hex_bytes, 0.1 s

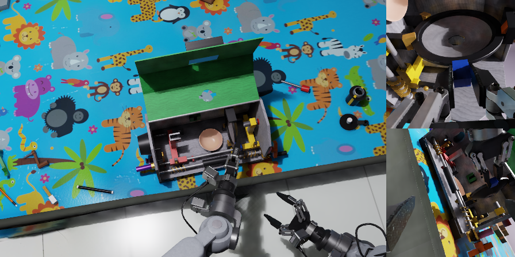R 234 1284 244, -79 10 60, 26 -83 49, 100. L 139 1236 415, 29 24 93, -2 -97 25, 18. Camera 1605, 0 93 36, 100 0 0

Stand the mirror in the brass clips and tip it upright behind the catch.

80080080080080080001F8268097F87F4818801FFF
